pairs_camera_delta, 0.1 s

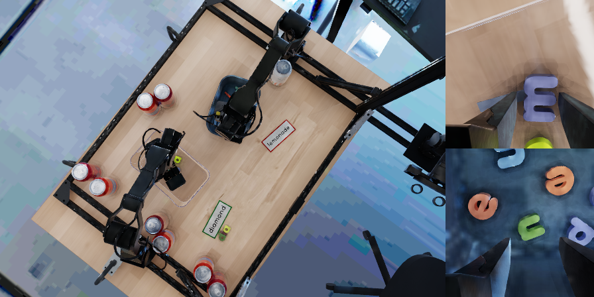R 59 -103 1174, 0 11 99, 27 -96 10, 34. L -205 66 1200, -9 17 98, -52 -85 9, 30. Camera 1218, 1 -11 -99

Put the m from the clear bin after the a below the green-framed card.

R: position x=-2 y=+3 z=+1 rotation rx=-0.5 ry=-0.3 rz=+0.4 grip=-1 | L: position x=+0 y=+0 z=+0 rotation rx=+0.1 ry=+0.0 rz=+0.0 grip=-1
